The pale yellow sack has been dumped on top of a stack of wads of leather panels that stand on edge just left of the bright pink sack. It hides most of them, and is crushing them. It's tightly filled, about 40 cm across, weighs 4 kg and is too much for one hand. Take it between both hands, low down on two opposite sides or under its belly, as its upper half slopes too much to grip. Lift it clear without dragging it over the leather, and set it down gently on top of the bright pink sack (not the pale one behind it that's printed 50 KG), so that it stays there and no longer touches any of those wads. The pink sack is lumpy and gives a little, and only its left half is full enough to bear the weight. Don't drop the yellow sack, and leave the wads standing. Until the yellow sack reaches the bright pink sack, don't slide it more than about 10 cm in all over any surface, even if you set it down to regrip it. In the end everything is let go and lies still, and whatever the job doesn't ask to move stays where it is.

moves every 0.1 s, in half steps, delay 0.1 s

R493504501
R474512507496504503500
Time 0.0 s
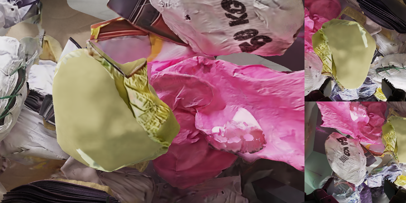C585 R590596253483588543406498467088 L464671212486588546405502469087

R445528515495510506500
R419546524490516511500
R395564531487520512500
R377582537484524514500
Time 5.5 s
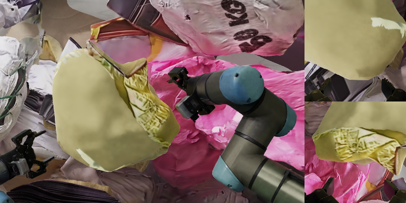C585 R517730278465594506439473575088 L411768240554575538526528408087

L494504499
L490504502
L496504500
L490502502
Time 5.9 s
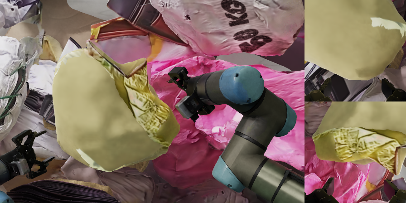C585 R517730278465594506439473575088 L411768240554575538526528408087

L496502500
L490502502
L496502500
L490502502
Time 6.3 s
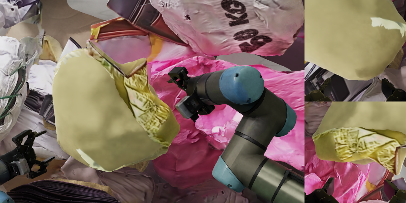C585 R517730278465594506439473575088 L411768240554575538526528408087

L496502500
L490500502
L496500500
L490500502
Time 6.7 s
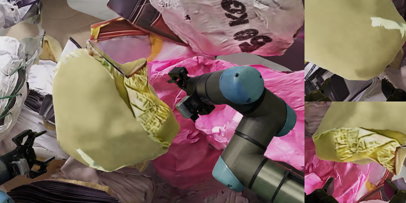C585 R517730278465594506439473575088 L411768240554575538526528408087

L496502500
L488500501
L496502500
L490500502
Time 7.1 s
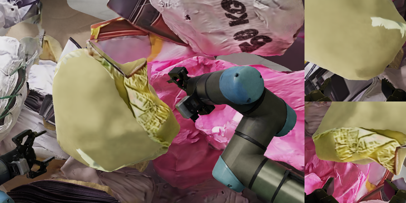C585 R517730278465594506439473575088 L411768240554575538526528408087

L496502500
L490502502
L496502500
L490502502
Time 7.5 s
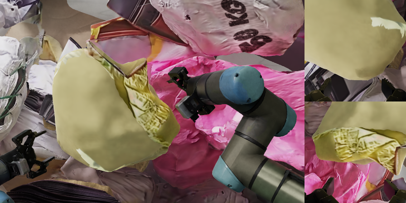C585 R517730278465594506439473575088 L411768240554575538526528408087

L496502500
L490500502
L496502500
L490500502
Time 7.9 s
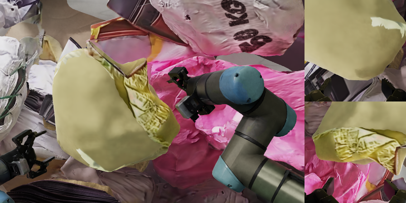C585 R517730278465594506439473575088 L411768240554575538526528408087

L496502500
L490500502
L496502500
L490500502
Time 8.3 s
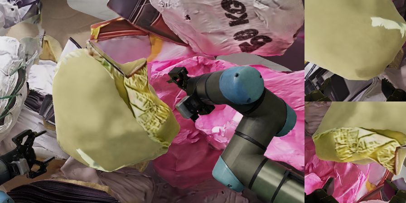C585 R517730278465594506439473575088 L411768240554575538526528408087

L496502500
L490502502
L496502500
L490502502
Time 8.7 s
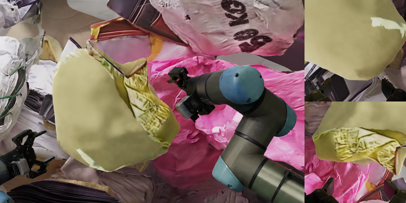C585 R517730278465594506439473575088 L411768240554575538526528408087

L496502500
L490500502
L494500499
L488500501
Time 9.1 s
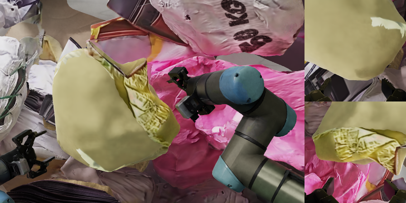C585 R517730278465594506439473575088 L411768240554575538526528408087

L494502499
L486500502
L488500501
L496502500
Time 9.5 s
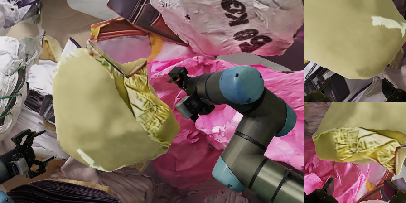C585 R517730278465594506439473575088 L411768240555575538526528408087

L488500501
L496502500
L490502502
L496502500
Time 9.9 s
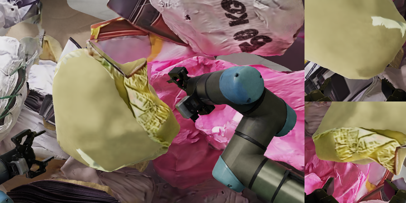C585 R517730278465594506439473575088 L411768240554575538526528408087

L490502502
L496502500
L490500502
L496500500
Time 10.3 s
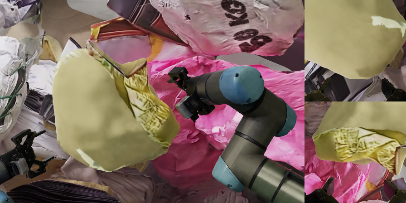C585 R517730278465594506439473575088 L411768240554575538526528408087

L490500502
L496502500
L490500502
L496500500
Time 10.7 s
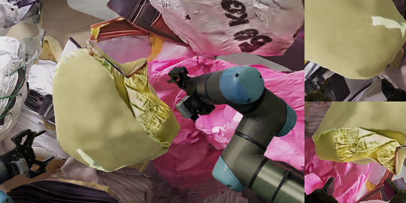C585 R517730278465594506439473575088 L411768240554575538526528408087

L490500502
L496500500
L490500502
L496500500
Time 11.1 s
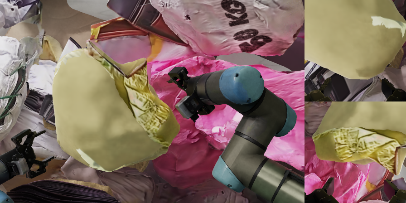C585 R517730278465594506439473575088 L411768240554575538526528408087

L490500502
L494500499
L490498502
L494500499
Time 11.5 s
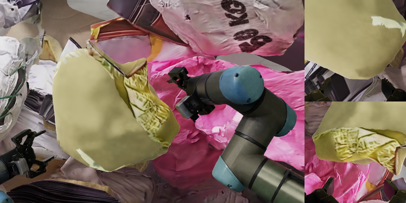C585 R517730278465594506439473575088 L411768240555575538526528408087

L488498501
L494502499
L488500501
L496502500
